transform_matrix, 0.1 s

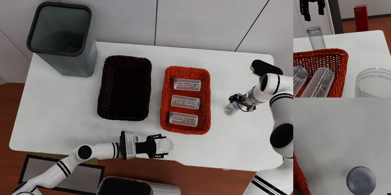R 451 -382 172, 16 -5 -99, -33 -94 -1, 62. L 268 -99 85, 24 -88 -40, -97 -20 -13, 59. Camera 111 -47 1110, 33 4 -94, 11 -99 0
right matrix: 0.930 -0.330 0.162 0.451 -0.326 -0.944 -0.051 -0.382 0.170 -0.006 -0.985 0.172; gripper: 0.062
left matrix: -0.035 -0.970 0.239 0.268 -0.423 -0.203 -0.883 -0.099 0.905 -0.132 -0.404 0.085; gripper: 0.059

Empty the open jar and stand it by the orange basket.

right matrix: 0.930 -0.330 0.163 0.451 -0.326 -0.944 -0.051 -0.382 0.170 -0.006 -0.985 0.172
left matrix: 0.007 -0.976 0.220 0.262 -0.380 -0.206 -0.902 -0.122 0.925 -0.077 -0.373 0.077; gripper: 0.041
